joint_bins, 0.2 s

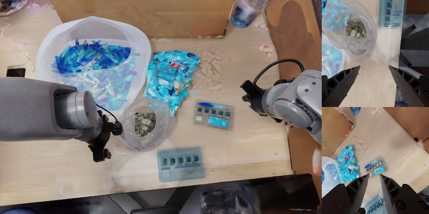R joints -20 4 7 -126 159 4 -59, 366 -325 214, 40 3 -92, -68 -66 -31, 24. L joints -40 -66 65 -122 -85 27 -14, 298 114 157, 1 -11 -99, -100 -5 0, 70. Camera 94 -31 848, 41 -4 -91, -10 -99 0

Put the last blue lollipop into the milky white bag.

127 117 127 133 131 115 120 71 125 133 135 129 135 123 123 217
